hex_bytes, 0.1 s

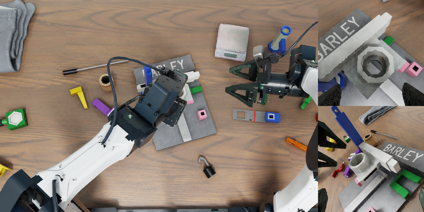R 197 767 339, -95 22 20, 29 48 83, 91. L 29 774 293, 33 74 58, 87 -1 -49, 59. Camera 925, 0 95 33, 100 0 0

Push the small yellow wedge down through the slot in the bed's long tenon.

8008008008008008000027B17A37AB8387E476583D
